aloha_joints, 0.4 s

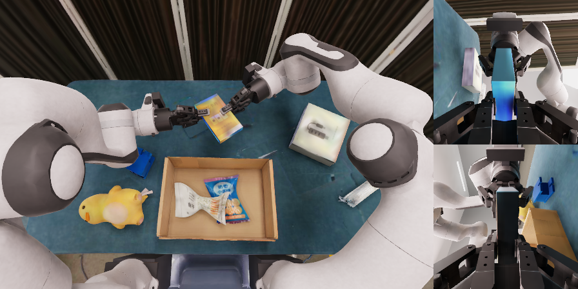R joints -32 59 39 -86 35 80 -87, 528 -53 194, -58 81 -3, 5 0 -100, 20. L joints 2 27 0 -130 -96 92 25, 515 19 193, 15 -99 1, -5 1 100, 20. Camera 150 -27 874, 36 0 -93, 1 -100 0
[0.035, 0.465, -0.004, -2.267, -1.680, 1.602, 0.434, 0.24, -0.566, 1.034, 0.683, -1.494, 0.619, 1.404, -1.520, 0.24]

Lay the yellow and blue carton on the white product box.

[0.042, 0.464, -0.002, -2.269, -1.674, 1.597, 0.435, 0.83, -0.564, 1.034, 0.681, -1.494, 0.620, 1.403, -1.521, 0.00]
